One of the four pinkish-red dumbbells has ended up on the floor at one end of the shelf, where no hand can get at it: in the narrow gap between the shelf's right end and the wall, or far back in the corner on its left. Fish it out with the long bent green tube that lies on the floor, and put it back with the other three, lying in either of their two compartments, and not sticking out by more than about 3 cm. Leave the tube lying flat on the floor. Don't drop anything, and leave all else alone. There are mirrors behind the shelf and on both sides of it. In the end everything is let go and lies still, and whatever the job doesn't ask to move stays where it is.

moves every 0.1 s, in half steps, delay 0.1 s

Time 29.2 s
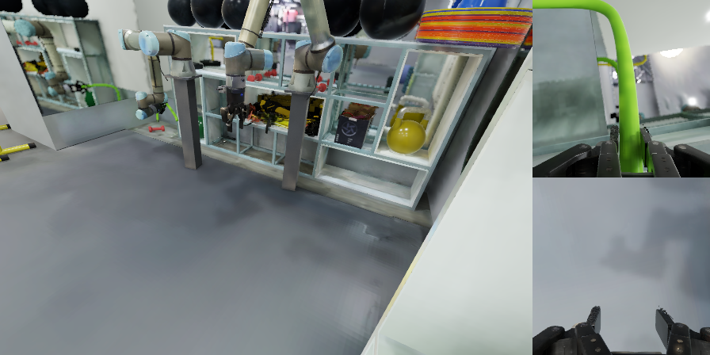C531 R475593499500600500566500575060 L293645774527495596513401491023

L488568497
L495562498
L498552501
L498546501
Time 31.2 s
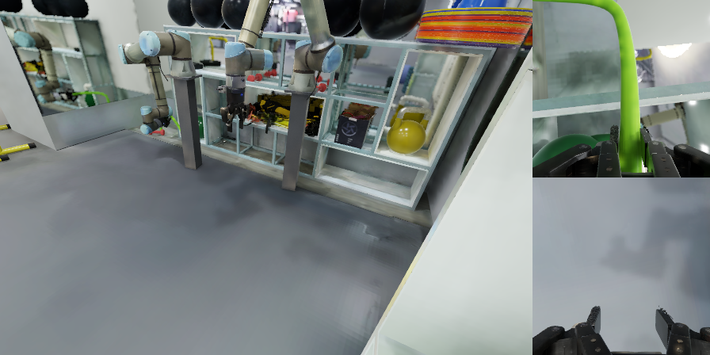C531 R475593499500600500566500575060 L311663749527496596509401493024

L544492455
L545492457499498498490
L548494455
L547496456497498497490
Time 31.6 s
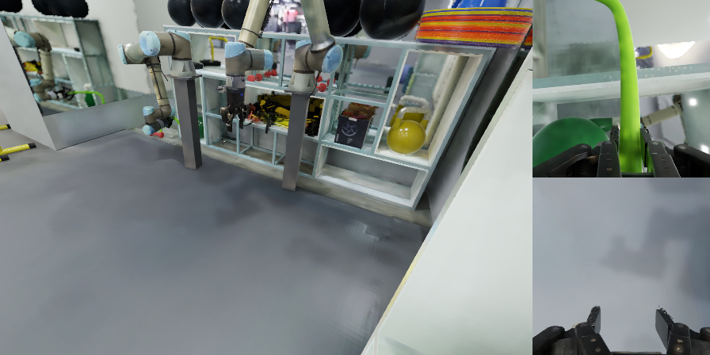C531 R475593499500600500566500575060 L319662741525497597508400495023

L544496460
L540496461
L525498476
L511500489
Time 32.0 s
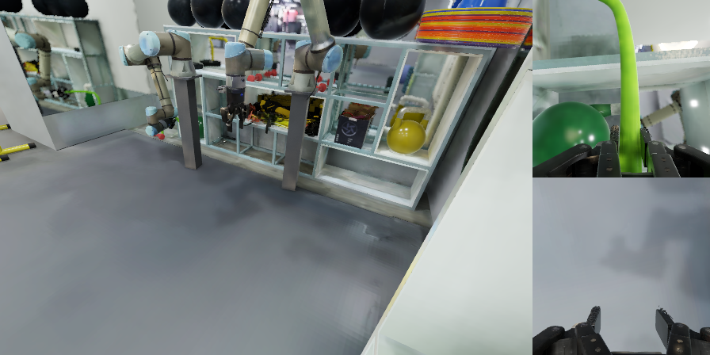C531 R475593499500600500566500575060 L325661735525498597507400496023

hold
hold
L500474504
L497448508
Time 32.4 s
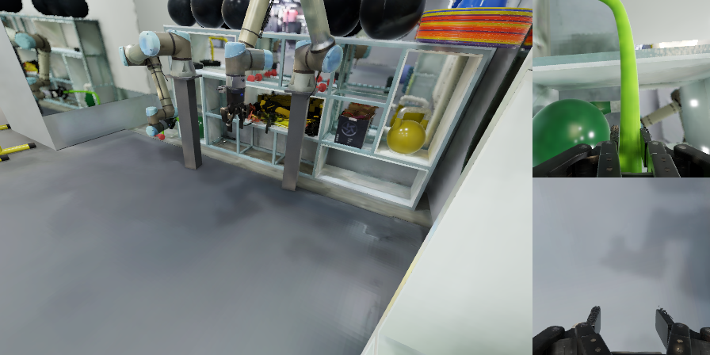C531 R475593499500600500566500575060 L326661734525498597507400496023

L492424512
L488422514
L478446501513504505490
L469472489521508508490
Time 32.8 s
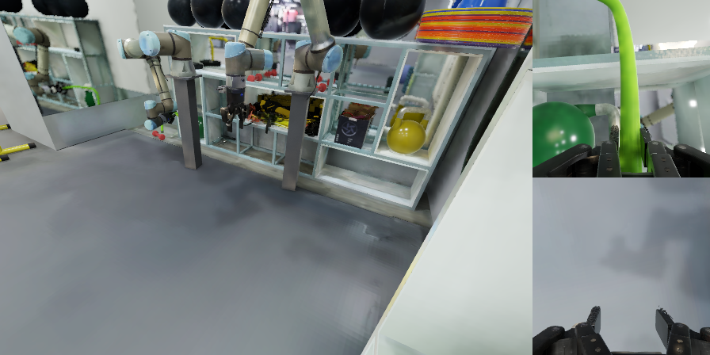C531 R475593499500600500566500575060 L325649736526497597507400495023

L443506468527514517490
L427520455524518520490
L407544446513518529490
L405558445500516535490
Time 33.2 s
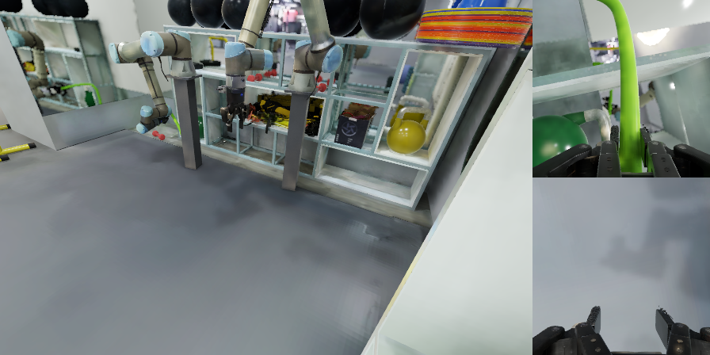C531 R475593499500600500566500575060 L314649730535486593517404479023

L407568455484510539490
L419570463479508537490
L450544480482502525490
L453544487481496528490
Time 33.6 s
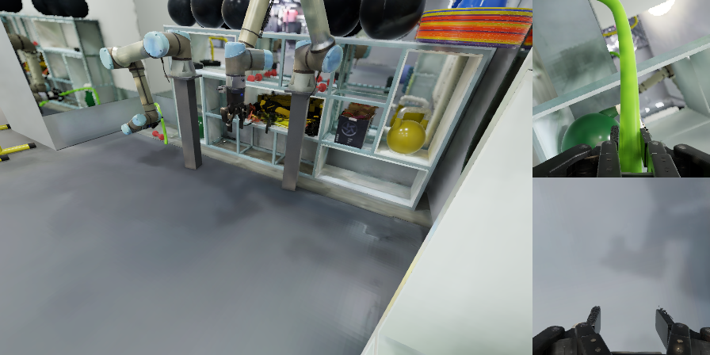C531 R475593499500600500566500575060 L299661722544502590537408484023

L457554486476492530490
L442572486469492539490
L446572486468492538490
L443570489470490537490
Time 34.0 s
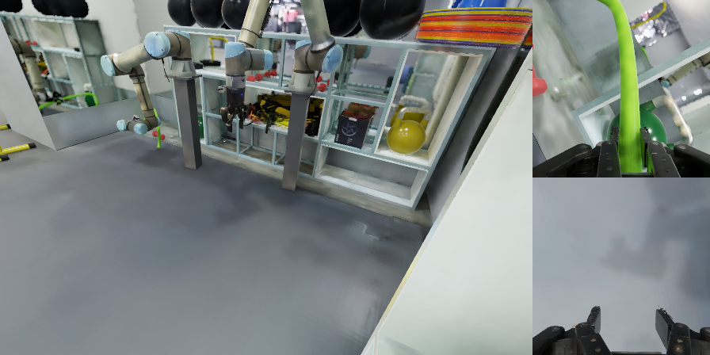C531 R475593499500600500566500575060 L291671720538525589555416500023

L445570489470488537490
L445574489470488537490
L448574490467488536490
L445574489469486535490
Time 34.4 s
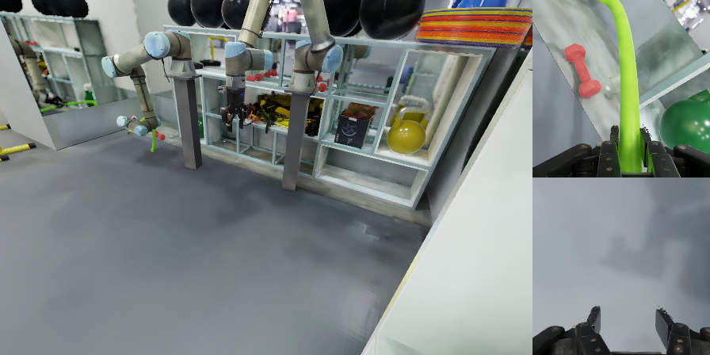C531 R475593499500600500566500575060 L281685717523549584572433519023

L445572489468484533490
L443572488468484533490
L443572488468482531490
L442572486468482531490
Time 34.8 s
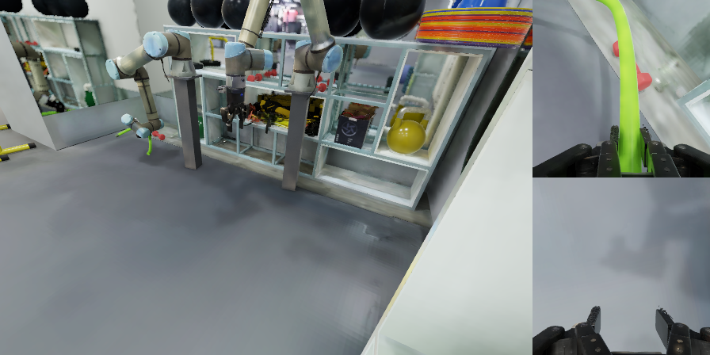C531 R475593499500600500566500575060 L271698715503568573581456539023

L441572484468480531490
L450566484472482525490
L460560487476484521490
L477556492487492510490
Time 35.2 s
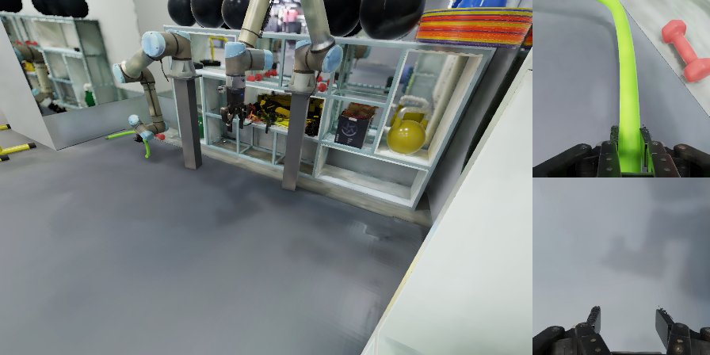C531 R475593499500600500566500575060 L260712712480580556581481556023

L488554498493496505490
L498540501
L500528500
L500512500500500500532
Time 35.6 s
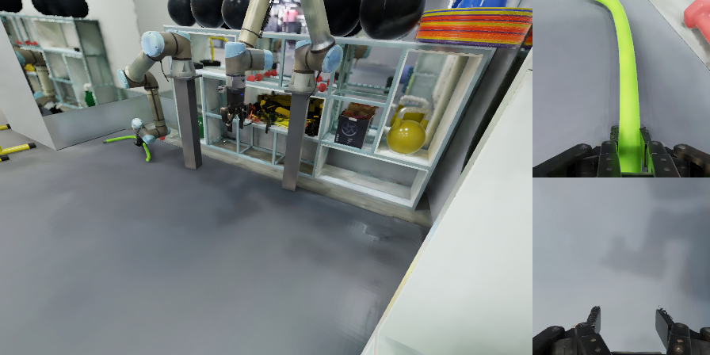C531 R475593499500600500566500575060 L259720711477582553580485558023

L499506503500500500532
L500500500500500500532
L500500500500500500523
L500500500500500500510
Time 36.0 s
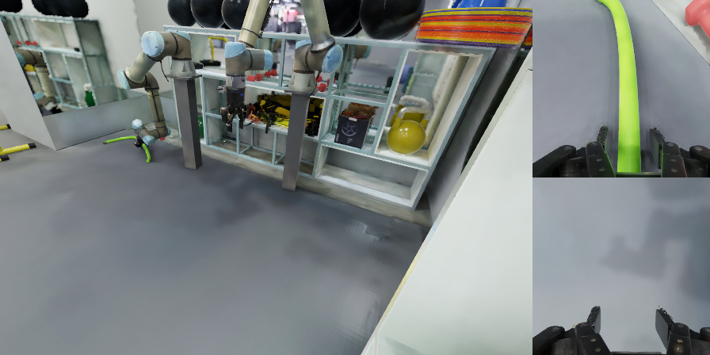C531 R475593499500600500566500575060 L259721711477581553580485558050

hold
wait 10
L503474492
L506448484
L506430493501498502500
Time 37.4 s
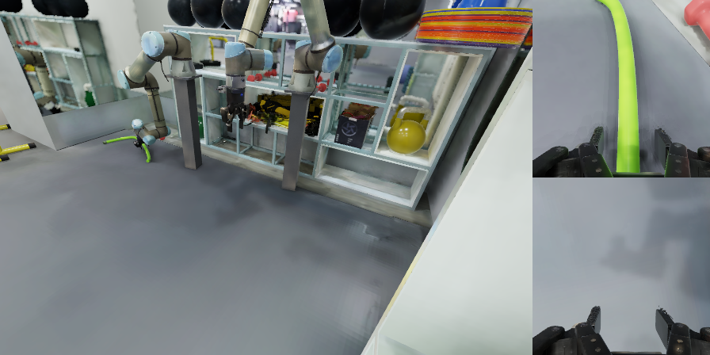C531 R475593499500600500566500575060 L260719710477582553580485558055

L503434507500496504500
L504452546498492505500
L505464578496488506500
L507474623497484508500
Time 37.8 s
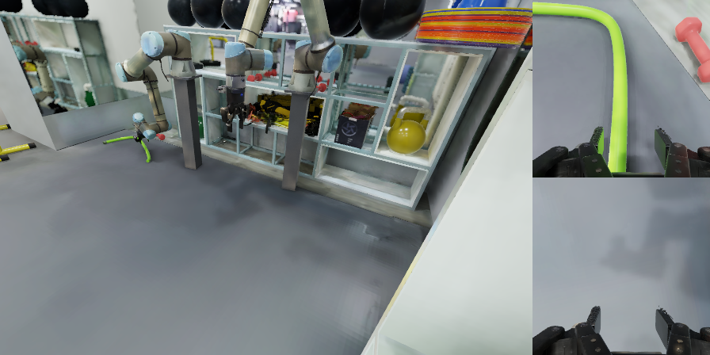C531 R475593499500600500566500575060 L261708714474582551578487561055

L510474641497482512500
L518472653497482514500
L520468653500482515500
L526464648503482516500
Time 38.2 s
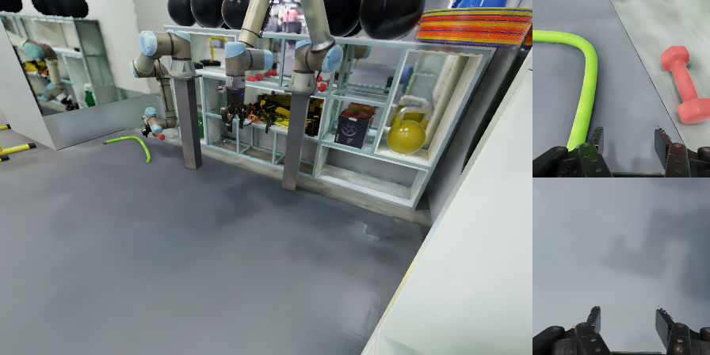C531 R475593499500600500566500575060 L263704738463581546572494569055

L529462644505482517500
L526468613504486515500
L519474585503488512500
L508486540502494506500
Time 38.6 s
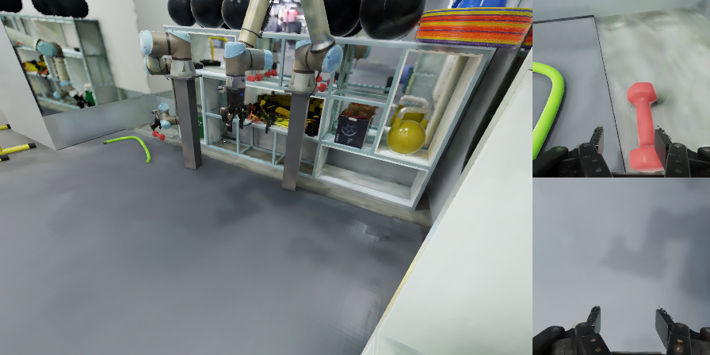C531 R475593499500600500566500575060 L269698762449575543564500577055

L504492520
L499496503
hold
hold
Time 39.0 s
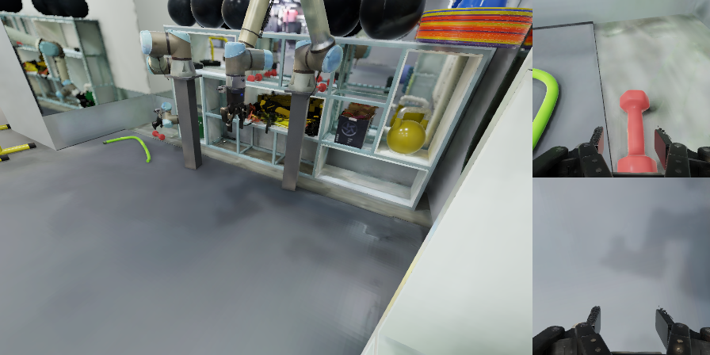C531 R475593499500600500566500575060 L269697765448574543563500577055

L491518519
L482538534
L474562550
L471572549497500499500
L474572541
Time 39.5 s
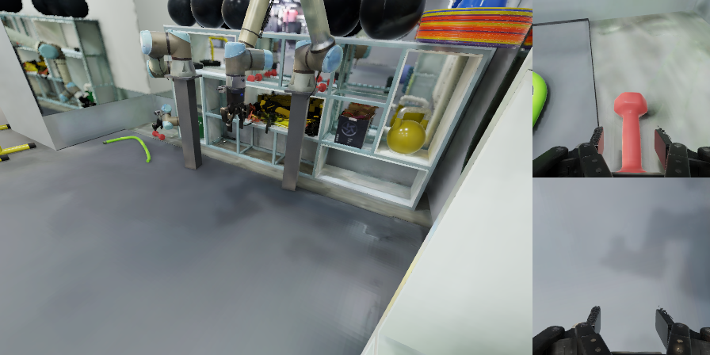C531 R475593499500600500566500575060 L266705771448574543563500577055

L479566527
L488554512
L489546509
L491534504
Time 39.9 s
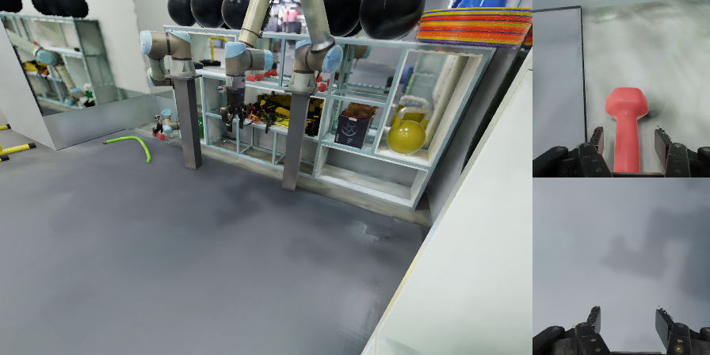C531 R475593499500600500566500575060 L262716776448575542563500577055

L491528504
L496516502500500500460
L500508500500500500460
L502502499500500500460
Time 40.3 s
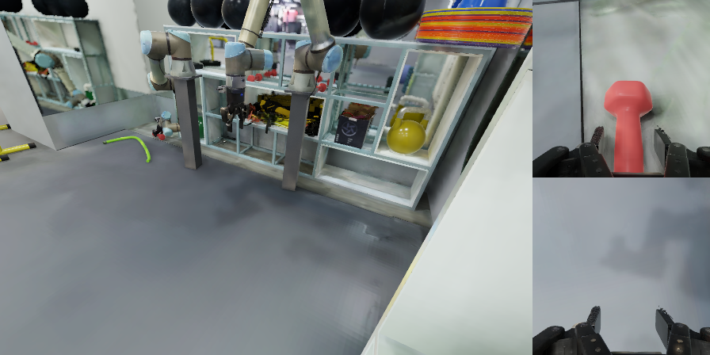C531 R475593499500600500566500575060 L261720777448575542563500577046

L502500499500500500463
L500500500500500500473
L500500500500500500473
L501500502500500500473
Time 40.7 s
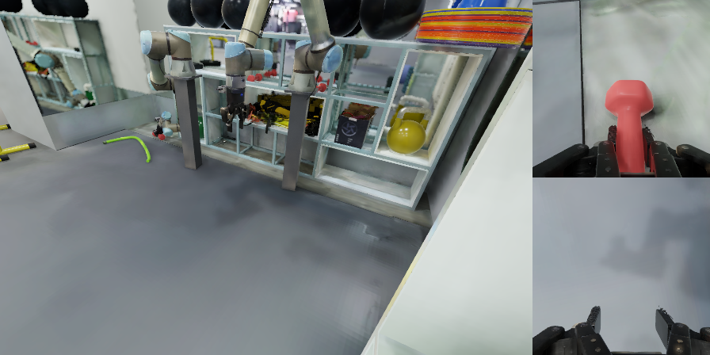C531 R475593499500600500566500575060 L261720776448574542563500578027

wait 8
L504474494
L507448486
L517408469492506492490
L523390462484514487490
L539368438473524477490
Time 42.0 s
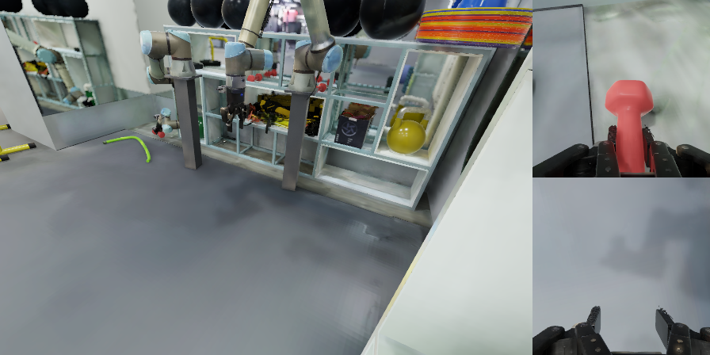C531 R475593499500600500566500575060 L264711772451577540565501576027

L550358429467528473490
L563350419465528469490
L568350419467526473490
L573354421468524477490
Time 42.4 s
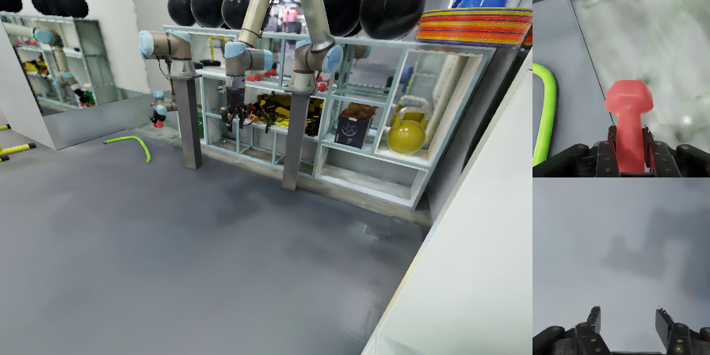C531 R475593499500600500566500575060 L274686758472591529577503564027

L578358419470524480490
L586360422471524482490
L591362422471524484490
L596366424470524487490
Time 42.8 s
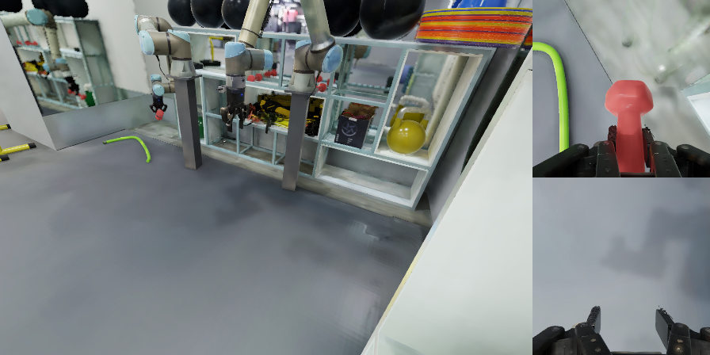C531 R475593499500600500566500575060 L291657741489599511587504549027

L600370423471524488490
L606378422475526491490
L608382421475526493490
L614390421474526496490
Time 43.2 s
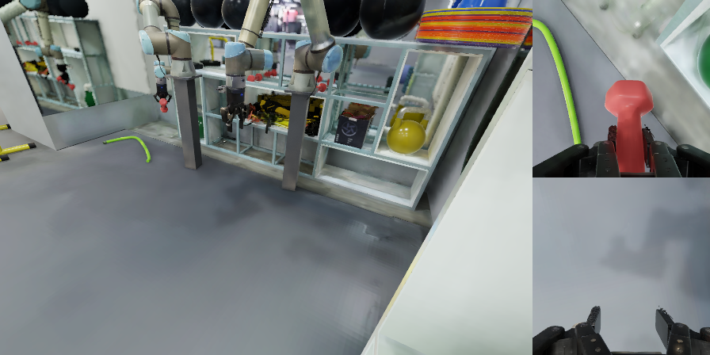C531 R475593499500600500566500575060 L307637728496600496593505536027

L617396422473526498490
L625410421474528500490
L629420419475530502490
L633434419476532506490
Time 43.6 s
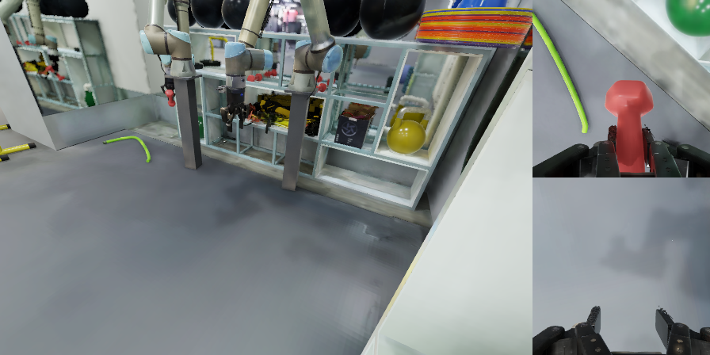C531 R475593499500600500566500575060 L329619714495598480598508518027

L632442422479532507490
L632456426480532509490
L631464429482532508490
L626474433484532509490
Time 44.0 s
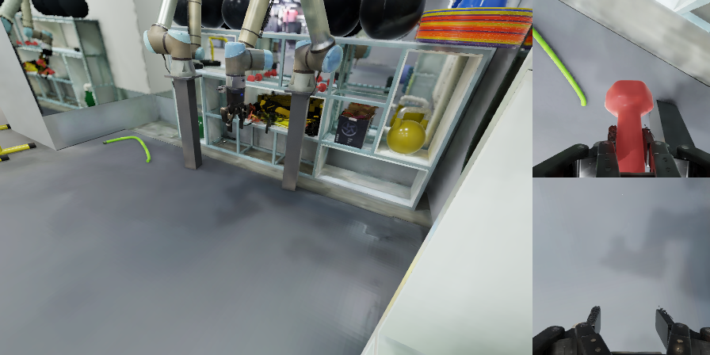C531 R475593499500600500566500575060 L353610699486594469599513496027

L622478435488532507490
L621482442491530508490
L619486443493530509490
L621490446499528507490
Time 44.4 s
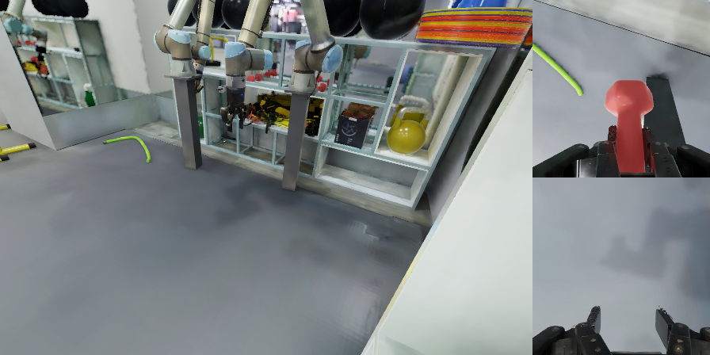C531 R475593499500600500566500575060 L379605687473590466595518473027

L618490445502528504490
L623490447506528499490
L626488448507528497490
L636486451512528493490
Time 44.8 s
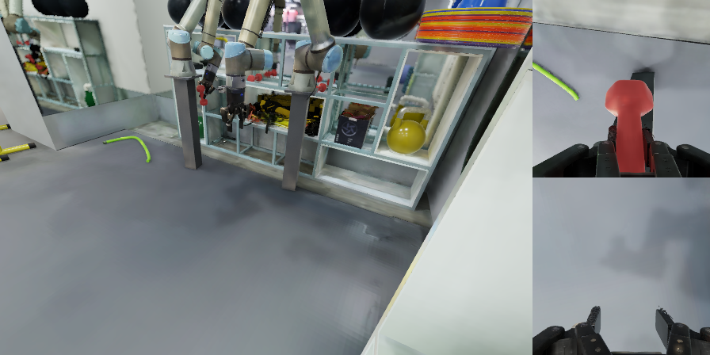C531 R475593499500600500566500575060 L401604677466590474588521457027

L640482451514528487490
L647474452520528481490
L649468456524526475490
L654456458527526467490
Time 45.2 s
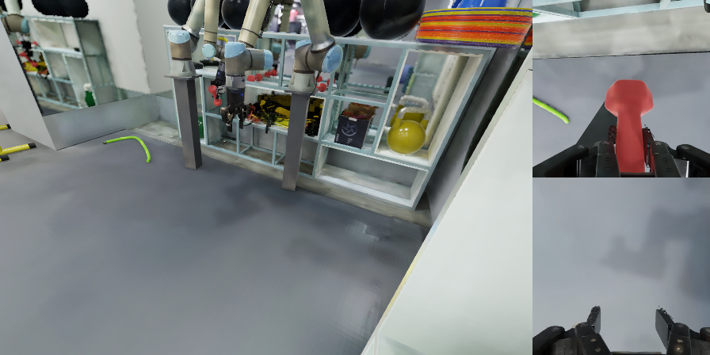C531 R475593499500600500566500575060 L423600670471595487582518446027

L655448460527526460490
L653432465531524454490
L648424469531522450490
L638414478534520448490
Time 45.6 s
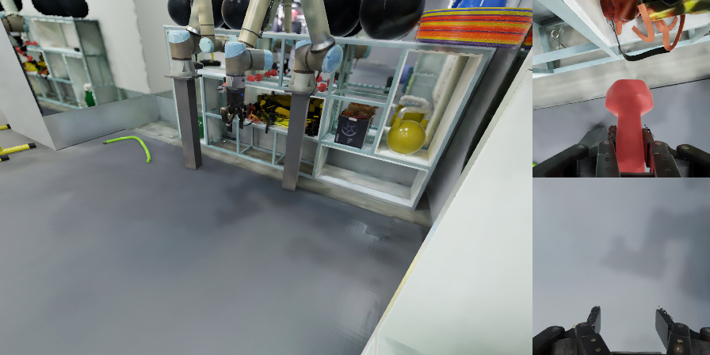C531 R475593499500600500566500575060 L450590663495600508576509436027

L633412485534520446490
L623406498536518448490
L617404509536514448490
L603406521539510453490
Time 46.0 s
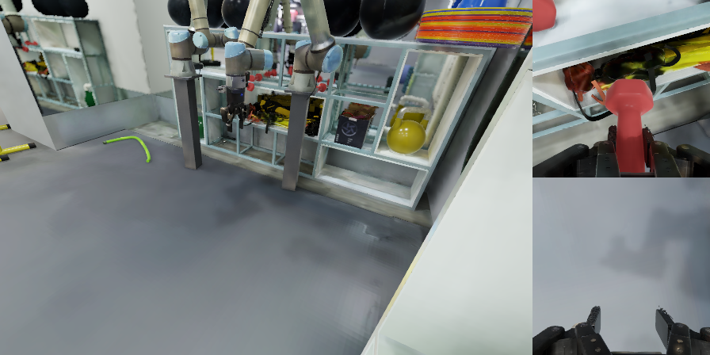C531 R475593499500600500566500575060 L474574661529591528569500428027

L594412527539506455490
L569434525532502467490
L550454520525500476490
L522478510511500489490
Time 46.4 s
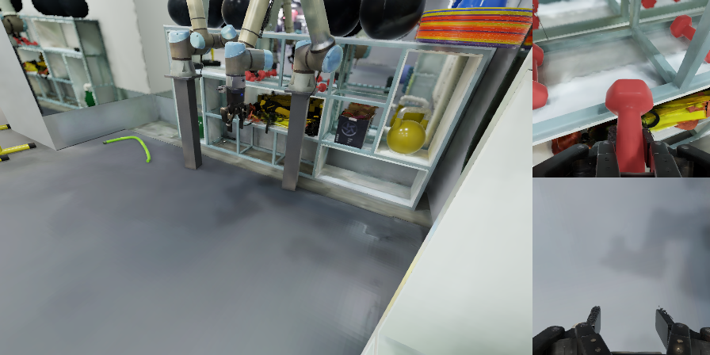C531 R475593499500600500566500575060 L490560666552572546566500425027

L511490504504500494490
hold
hold
hold
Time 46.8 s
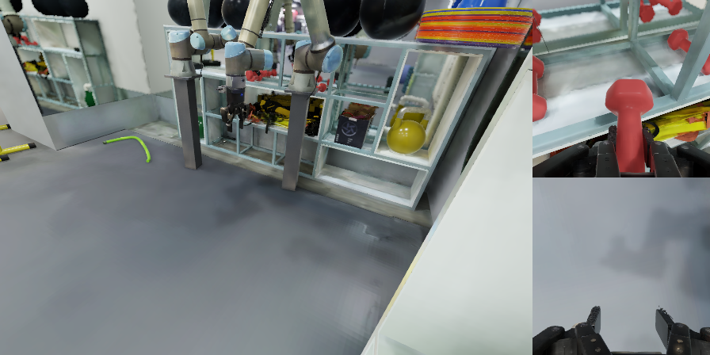C531 R475593499500600500566500575060 L491559666554570547566500425027

hold
L514502522500494500490
L528504545501488502490
L543508575499482503490
L548508588499480503490
L551512600497480503490
